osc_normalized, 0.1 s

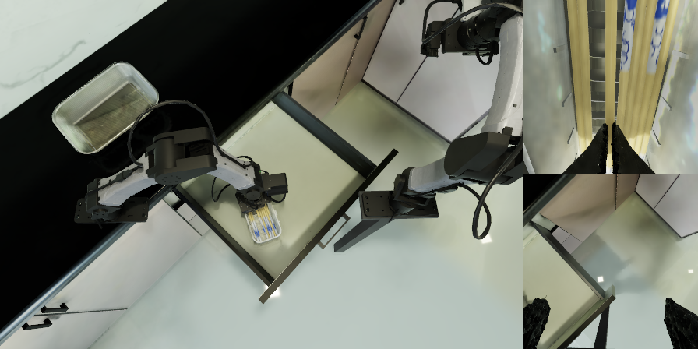R 277 -440 313, 45 2 -90, 0 -100 -3, 94. L 55 7 -153, 0 0 -100, 35 -94 0, 6. Camera -242 -26 894, 36 1 -93, -2 -100 -1

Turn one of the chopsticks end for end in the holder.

[0.000, 0.000, 0.000, 0.000, 0.000, 0.000, -1.00, 0.000, 0.005, -0.005, 0.005, 0.001, 0.000, 0.93]
